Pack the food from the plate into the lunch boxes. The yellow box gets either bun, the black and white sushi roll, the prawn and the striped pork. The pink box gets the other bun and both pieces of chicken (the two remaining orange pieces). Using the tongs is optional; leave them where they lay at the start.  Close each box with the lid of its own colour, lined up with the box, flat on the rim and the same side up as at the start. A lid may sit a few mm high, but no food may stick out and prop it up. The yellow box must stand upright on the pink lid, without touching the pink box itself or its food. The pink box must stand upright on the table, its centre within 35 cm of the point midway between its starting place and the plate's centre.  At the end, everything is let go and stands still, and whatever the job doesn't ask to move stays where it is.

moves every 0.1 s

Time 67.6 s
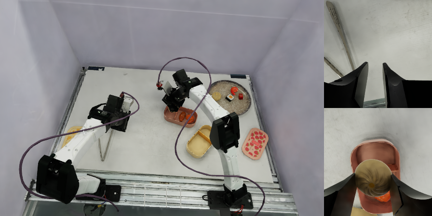C557 R517717394455587519541501591049 L456711359514587548596500472025

R493519506
R493518505502498500504
R493513506
R493510507502499501490
R493511506
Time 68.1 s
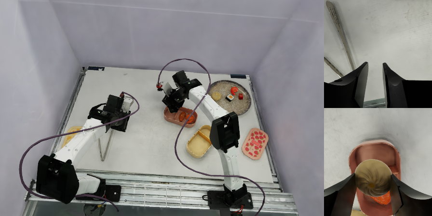C557 R517719394455588519541501591049 L456711359514587548596500472025

R493511506
R493511506502498501504
R494510505
R496507503501499500490
R498503501
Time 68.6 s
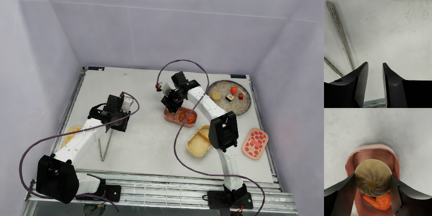C557 R516722396455587520541501591049 L456711359514587548596500472025

R499500500501499500504
hold
R501500499500500500490
R501498499
R501497500500500500504
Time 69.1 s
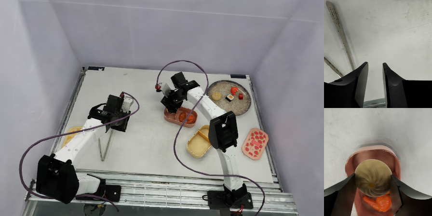C557 R516723395455587519540501591049 L456711359514587548596500472025

R501497500
R498500501501500501490
R496504501502500503490
R496512501502500503504
R496516501501500503500
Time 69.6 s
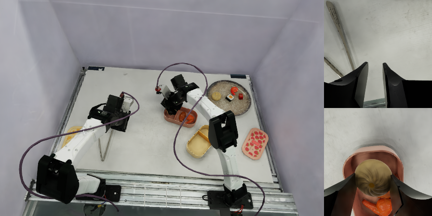C557 R516728395455588518540501591049 L456711359514587548596500472025

R495510503502500503490
R493505506503500504490
R494507504502500503504
R495508502501500503500
R496508501
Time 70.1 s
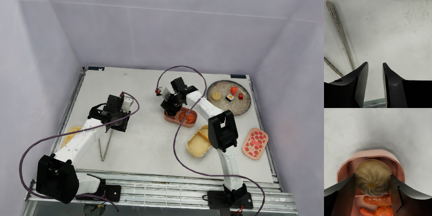C557 R515731396454586521540500592049 L456711359514587548596500472025

R496509500500500502490
R497507500
R497507500500500502504
R497508500
R497507499
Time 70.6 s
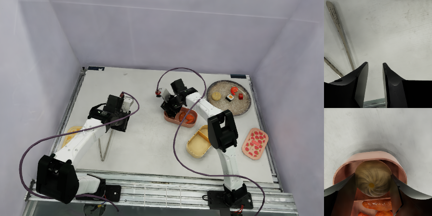C557 R515734396454586521540499592049 L456711359514587548596500472025

R497504500499500502490
R496502500
R497502499499500502504
R497502500
R497502499
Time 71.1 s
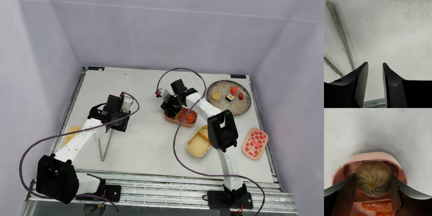C557 R515734396453586522540499592049 L456711359514587548596500472025

R497502499499500501490
R498502498
R499502498499500500504
R499502499
R499502499
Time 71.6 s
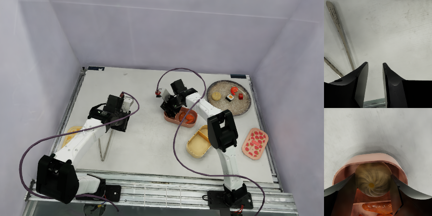C557 R515735396453586521540499592049 L456711359514587548596500472025

R499501499499500500490
hold
R499498500500500501504
R500498500
R500498500
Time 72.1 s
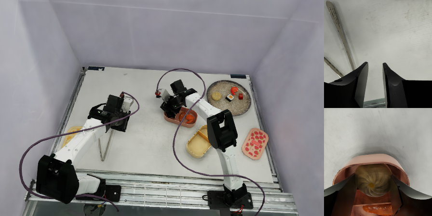C557 R515735396453586520540500592049 L456711359514587548596500472025

R500498500
R500498501
R500498501
R500498501500500500514
R500498501500500500513
R500498501500500500511
